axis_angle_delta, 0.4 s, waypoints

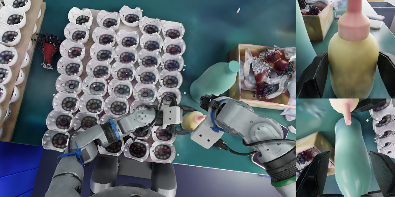R 278 -173 197, 31 -10 -95, 41 91 4, 52. L 251 -160 69, 7 -99 -10, -100 -7 1, 58. Camera 158 14 714, 22 -3 -98, 12 -99 6

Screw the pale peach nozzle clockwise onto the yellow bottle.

right position: 3.7 -1.1 3.9; rotation: -0.36 -0.92 0.16 29.5; gripper: 5.2
left position: 0.0 0.0 0.0; gripper: 4.0
